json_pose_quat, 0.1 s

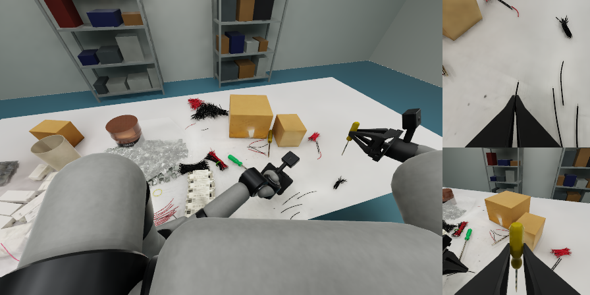R 449 -365 244, 80 58 -17, 58 -81 -1, 17. L 404 -185 46, 44 -66 -61, -83 -56 1, 2. Base. Camera 61 58 573, 69 1 -73, 2 -100 1
{"right": {"position": [0.449, -0.365, 0.244], "rotation": [0.201, -0.728, -0.232, -0.613], "gripper": 0.017}, "left": {"position": [0.404, -0.185, 0.046], "rotation": [0.211, 0.795, -0.416, 0.388], "gripper": 0.002}, "base": [0.000, 0.000, 0.000]}

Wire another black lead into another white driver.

{"right": {"gripper": 0.000}, "left": {"position": [0.403, -0.183, 0.043], "rotation": [0.210, 0.795, -0.417, 0.387], "gripper": 0.000}}
